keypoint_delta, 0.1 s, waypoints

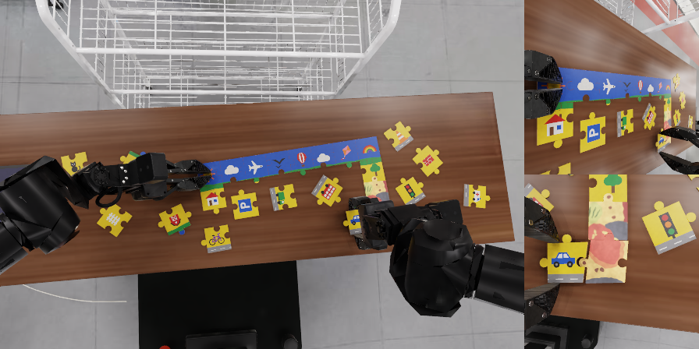R 286 868 5, -1 100 3, 17 3 -99, 52. L -42 870 108, 77 63 13, 17 1 -99, 6. Camera 929, 9 99 12, 100 -9 0

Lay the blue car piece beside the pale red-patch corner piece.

R501503500501501489498500510 L497504498498503503499503494
